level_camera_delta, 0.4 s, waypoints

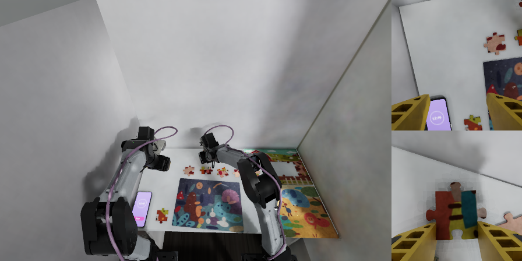R 43 788 576, -16 83 53, 95 -2 32, 44. L -188 656 440, 8 93 37, 98 -1 -20, 65. Camera 821, -2 71 71, 100 3 0

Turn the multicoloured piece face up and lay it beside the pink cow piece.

R502519495497501498493 L501500500500500500501
